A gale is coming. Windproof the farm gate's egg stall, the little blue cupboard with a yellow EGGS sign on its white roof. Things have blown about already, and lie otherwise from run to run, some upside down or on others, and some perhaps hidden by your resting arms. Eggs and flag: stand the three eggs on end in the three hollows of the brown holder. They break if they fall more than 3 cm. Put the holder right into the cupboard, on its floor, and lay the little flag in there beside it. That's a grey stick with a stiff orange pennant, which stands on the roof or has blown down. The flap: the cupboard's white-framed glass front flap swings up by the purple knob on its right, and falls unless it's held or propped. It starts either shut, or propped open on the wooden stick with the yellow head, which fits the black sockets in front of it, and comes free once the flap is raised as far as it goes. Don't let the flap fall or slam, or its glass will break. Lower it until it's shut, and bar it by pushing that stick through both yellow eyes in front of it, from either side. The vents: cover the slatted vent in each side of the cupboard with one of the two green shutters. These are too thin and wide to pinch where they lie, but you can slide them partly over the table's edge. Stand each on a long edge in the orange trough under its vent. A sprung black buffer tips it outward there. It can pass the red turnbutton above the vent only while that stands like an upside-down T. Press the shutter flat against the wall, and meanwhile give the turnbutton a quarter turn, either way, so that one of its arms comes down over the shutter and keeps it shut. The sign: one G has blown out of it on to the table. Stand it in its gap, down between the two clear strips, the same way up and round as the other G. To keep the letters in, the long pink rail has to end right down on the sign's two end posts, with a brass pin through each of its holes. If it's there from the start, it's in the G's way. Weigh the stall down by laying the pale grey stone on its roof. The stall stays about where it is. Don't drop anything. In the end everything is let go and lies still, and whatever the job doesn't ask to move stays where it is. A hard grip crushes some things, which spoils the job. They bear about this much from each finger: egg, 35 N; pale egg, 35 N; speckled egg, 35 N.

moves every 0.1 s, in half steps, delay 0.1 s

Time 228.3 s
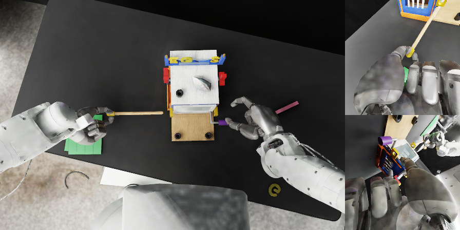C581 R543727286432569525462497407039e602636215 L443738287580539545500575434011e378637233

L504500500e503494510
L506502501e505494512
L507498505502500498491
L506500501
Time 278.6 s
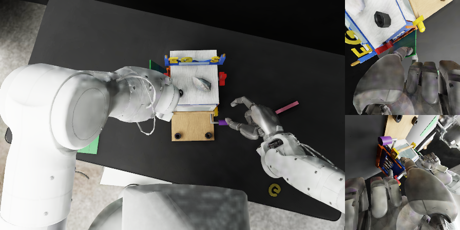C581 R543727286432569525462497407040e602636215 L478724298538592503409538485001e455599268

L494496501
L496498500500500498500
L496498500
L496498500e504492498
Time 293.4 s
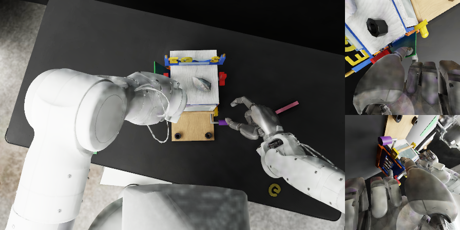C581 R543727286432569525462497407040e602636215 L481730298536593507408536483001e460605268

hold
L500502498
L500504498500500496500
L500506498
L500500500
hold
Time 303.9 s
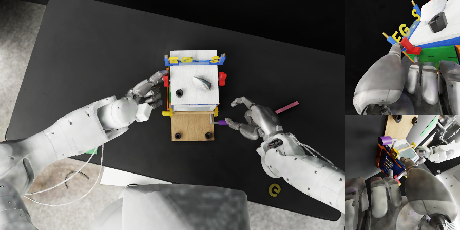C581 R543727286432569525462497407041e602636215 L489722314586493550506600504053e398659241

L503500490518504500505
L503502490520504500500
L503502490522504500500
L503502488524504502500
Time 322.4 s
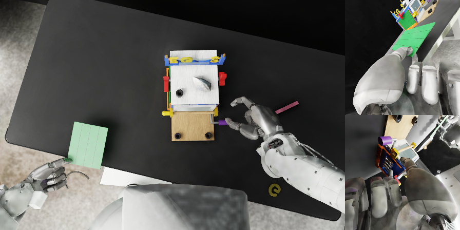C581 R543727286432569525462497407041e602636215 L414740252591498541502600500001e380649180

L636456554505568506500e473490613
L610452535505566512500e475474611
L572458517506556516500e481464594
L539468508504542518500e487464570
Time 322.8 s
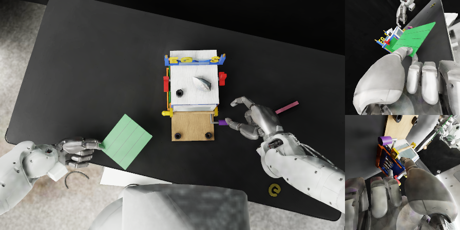C581 R543727286432569525462497407041e602636215 L439732260600500498500600502001e375648200

L516482502503524512500e492474541
L504494502502508504500e497490514
hold
hold
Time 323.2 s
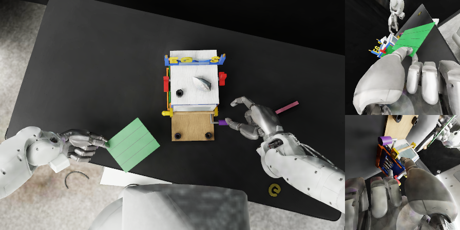C581 R543727286432569525462497407041e602636215 L444728261597509478492600505001e373643210

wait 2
L504500502e500500504
L517498504500504500500e503504510
L533496507500506498500e508510519
L547496509502508496500e511514529
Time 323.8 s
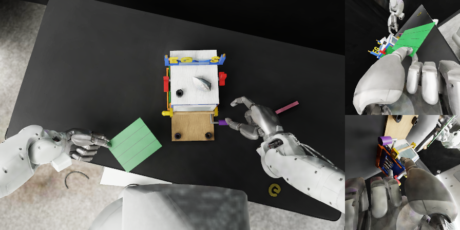C581 R543727286432569525462497407041e602636215 L447728261597509476492600505001e374643212

L558494512502512496500e516516537
L564492514502514496500e519516544
L568490515504516498500e521512550
L566488515506518499500e522506556
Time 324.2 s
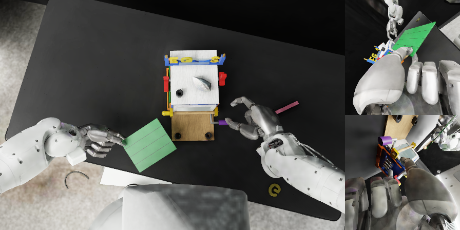C581 R543727286432569525462497407041e602636215 L459727263594506467495600506001e377646220

L562486516506518501500e522500558
L554484517506518503500e524494556
L546486515507518505500e524488554
L536488514507516507500e521484550
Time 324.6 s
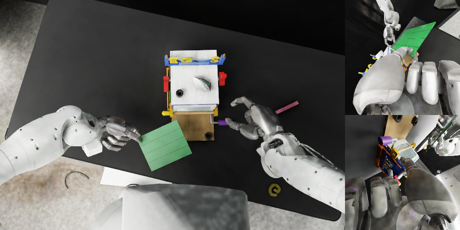C581 R543727286432569525462497407041e602636215 L471725265588510454494599510001e382646232

L527488513507514507500e518482542
L519492512507512507500e516484535
L511494511505508506500e513486525
L505496508502504504500e508492515
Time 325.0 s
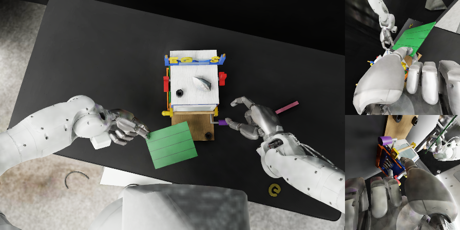C581 R543727286432569525462497407041e602636215 L477723267583517446490598515001e386643240

L502498504e503496506
hold
hold
hold
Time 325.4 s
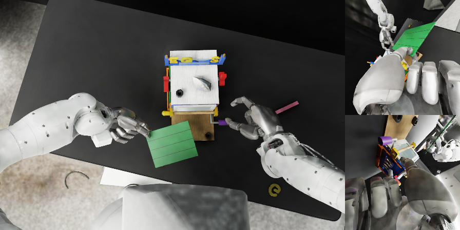C581 R543727286432569525462497407041e602637214 L477723268582518446489598516001e386642242

hold
R495504494492508505500e503506494
R484514478468524523500e512518477
R467522455442536544500e520532458
R451514435427538554500e522538443
R444498425427532556500e522532439
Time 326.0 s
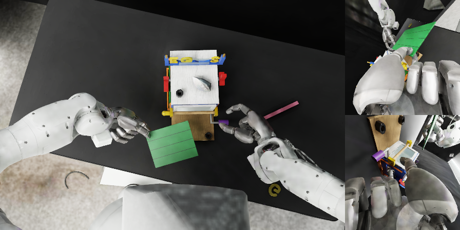C581 R537730279422559519450459424041e605641208 L477723268582518446489598516001e386642242

R451482435441520548500e517524446
R467482457465508530500e510512465
R488492483487502511500e505504487
hold
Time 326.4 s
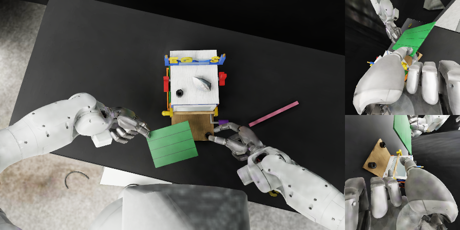C581 R528727268409540512460422452041e608645199 L477723268582518446489598516001e386642242

hold
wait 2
R495502490492504505500e501506494
R483506468472510521500e502518480
R470502447456514539500e503528466
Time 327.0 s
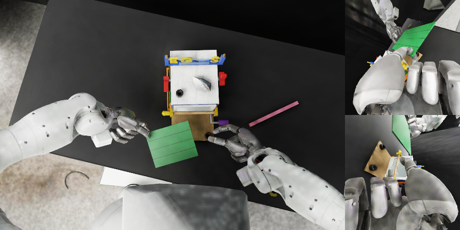C581 R527727266407536512463417458041e608647197 L477723268582518446489598516001e386642242

R468492439451514547500e502528458
R473484449456512545500e502524460
R485486467473508529500e501514472
R495496486489502511500e501504490
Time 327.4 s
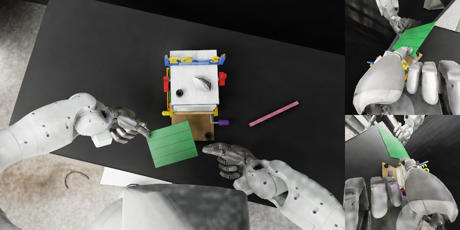C581 R521725255401509513489401490041e608651190 L477723268582518446489598516001e386642242

hold
hold
hold
hold
R492500501500502500484
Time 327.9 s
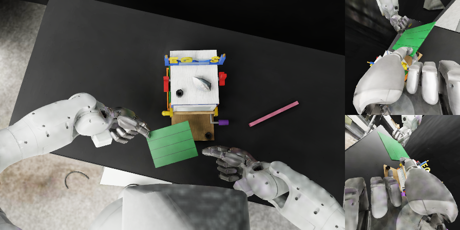C581 R520724254401507514492401493041e608652189 L477723268582518446489598516001e386642242

R484498500500504502484
R486500499
R488502501
R486500503
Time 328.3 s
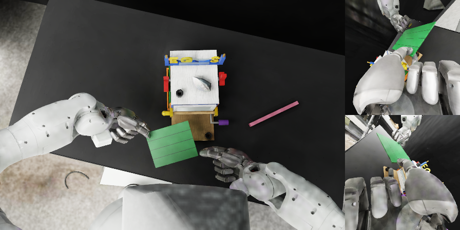C581 R518724254401506515493400494026e608653190 L477723268582518446489598516001e386642242

R486500503
R488502501
R490502501
R490500503
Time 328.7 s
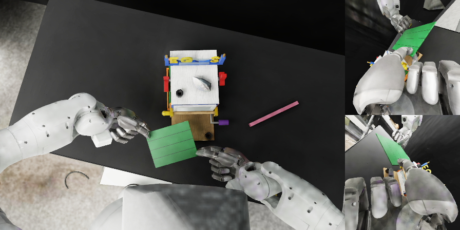C581 R515724255401506515493400493026e607654191 L477723268582518446489598516001e386642242

R492500503
R494502501
R494502501
R494500503
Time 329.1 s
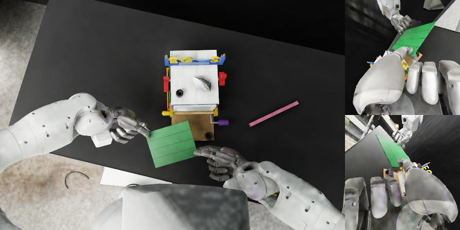C581 R513724255401506515493400493026e607655192 L477723268582518446489598516001e386642242

R494500503
R494502501
R494502501
R494502503
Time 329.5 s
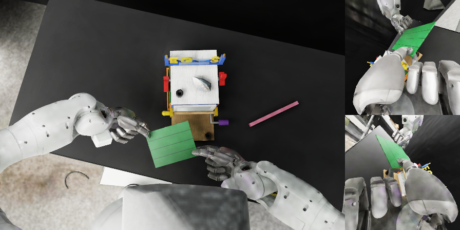C581 R512725255401506515493400493026e606655193 L477723268582518446489598516001e386642242

R494500503
R494500501
R492502501
R492502503
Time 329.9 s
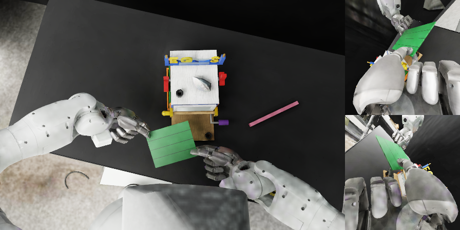C581 R510725255401506515493400493026e606656193 L477723268582518446489598516001e386642242

R496500502
R500500500500500500474
R500500500500500500474
hold
